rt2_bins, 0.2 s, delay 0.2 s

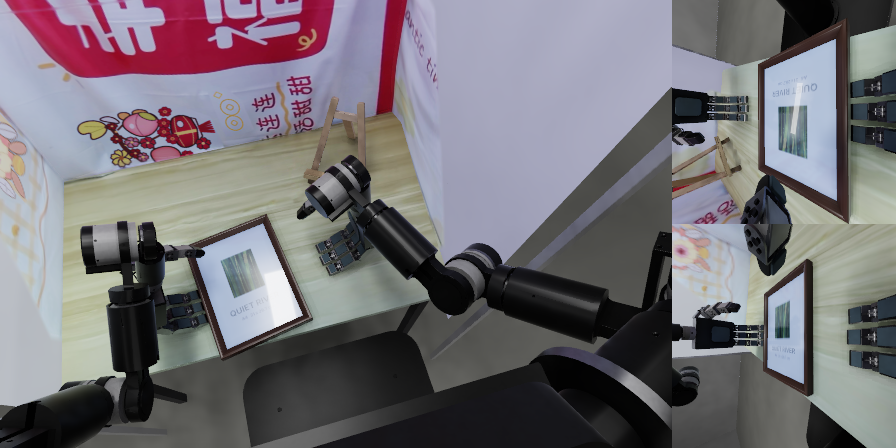R 465 -19 109, -5 99 -15, 59 14 80, 114, tips -112 -40 144, -161 -173 131, -136 -195 131, -109 -214 123. L 432 257 98, 26 -89 -36, -64 12 -76, 114, tips -112 42 144, -160 173 128, -134 193 125, -108 213 121. Camera 11 40 1060, 43 -12 -90, -26 -97 0

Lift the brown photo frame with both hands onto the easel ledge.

0 128 129 128 128 128 128 0 128 128 128 128 128 128 128 128 128 128 128 128 131 113 128 128 128 128 0 128 128 128 128 128 128 128 128 128 128 128 128
